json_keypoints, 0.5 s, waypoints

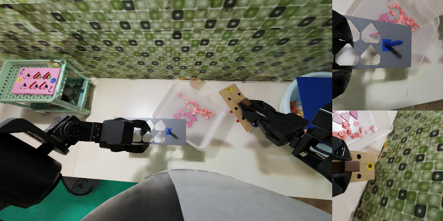R 298 -202 162, 71 40 -58, 49 -87 0, 18. L 164 143 141, 2 -53 -85, -100 -1 -1, 50. Camera 144 44 607, 26 8 -96, 6 -100 -6
{"right": {"points": [212.5, -250.6, 230.9, 288.5, -185.8, 161.6, 307.3, -218.9, 161.8]}, "left": {"points": [161.9, 206.7, 242.6, 128.6, 142.3, 140.7, 198.9, 143.0, 141.5]}}

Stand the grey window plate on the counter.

{"right": {"points": [212.5, -250.7, 230.9, 292.9, -193.7, 161.7, 302.8, -211.1, 161.8]}, "left": {"points": [80.9, 297.7, 228.2, 91.7, 233.7, 126.3, 118.4, 244.2, 126.5]}}
